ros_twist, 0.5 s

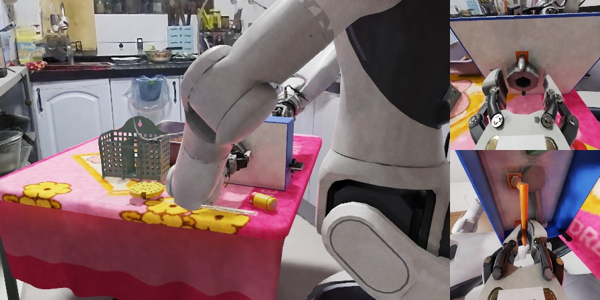R 320 -85 127, -14 94 -30, 5 -29 -95, 10. L 369 16 94, 19 -98 1, -98 -19 1, 75. Camera -159 890 395, 52 -81 -28, -84 -54 0

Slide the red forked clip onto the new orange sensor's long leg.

right_twist: {linear: {x: 0.000, y: 0.000, z: 0.000}, angular: {x: 0.00, y: 0.00, z: 0.00}}
right_gripper: {position: 0.000}
left_twist: {linear: {x: -0.002, y: 0.087, z: -0.005}, angular: {x: 0.12, y: 0.27, z: 0.20}}
left_gripper: {position: 0.067}
